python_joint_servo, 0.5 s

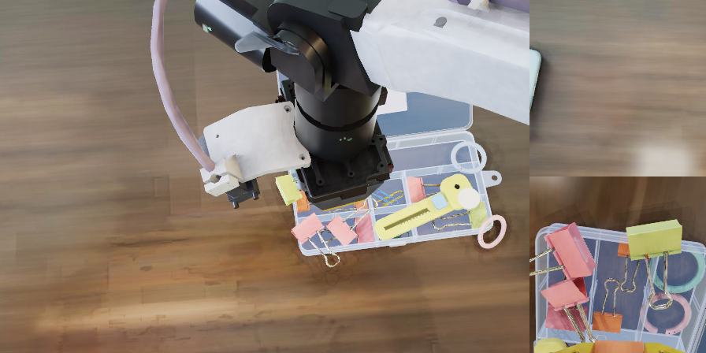R joints 47 117 91 -65 -2 -54, 261 -27 75, -3 2 -100, 98 19 -3, 17. L joints 14 76 97 -84 7 12, 270 354 322, 48 -1 -88, -1 -100 1, 94. Camera 12 17 707, 37 1 -93, -7 -100 -4
right.servo_j([0.812, 2.038, 1.597, -1.141, -0.028, -0.949])
right.gripper.move(0.017)
left.servo_j([0.238, 1.322, 1.698, -1.463, 0.127, 0.214])
left.gripper.move(0.094)

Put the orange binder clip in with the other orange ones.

right.servo_j([0.825, 2.060, 1.566, -1.102, 0.012, -0.956])
right.gripper.move(0.014)
